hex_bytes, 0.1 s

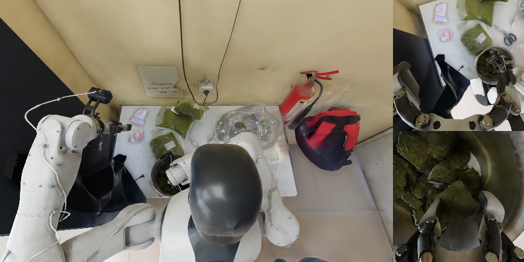R -73 1088 237, -7 97 22, 82 -7 57, 54. L -301 675 333, 12 84 53, 97 0 -23, 120. Camera 1183, 1 91 41, 100 -2 0

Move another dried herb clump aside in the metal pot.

8047A67CB88581E6F1E41800800800800800800000
